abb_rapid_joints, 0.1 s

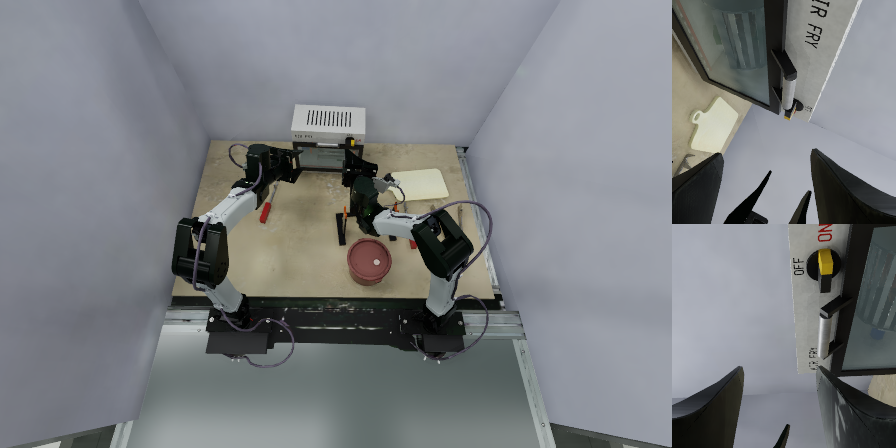R joints 40 109 61 50 40 93, 475 -29 251, 100 -2 2, 2 9 -100, 49. L joints -12 96 65 7 12 -94, 480 132 230, 83 -38 -40, 42 -2 91, 60. Camera -156 20 979, 47 -1 -88, 1 -100 2
T_ROB_R: MoveAbsJ [39.8,109.4,61.2,50.3,40.4,93.3], vmax, fine, tool0;
T_ROB_R: g_MoveTo 49.2;
T_ROB_L: MoveAbsJ [-12.0,96.1,65.4,7.1,11.7,-93.9], vmax, fine, tool0;
T_ROB_L: g_MoveTo 60.2;

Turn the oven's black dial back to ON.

T_ROB_R: MoveAbsJ [40.1,108.4,59.1,50.1,41.7,92.6], vmax, fine, tool0;
T_ROB_R: g_MoveTo 49.6;
T_ROB_L: g_MoveTo 59.9;
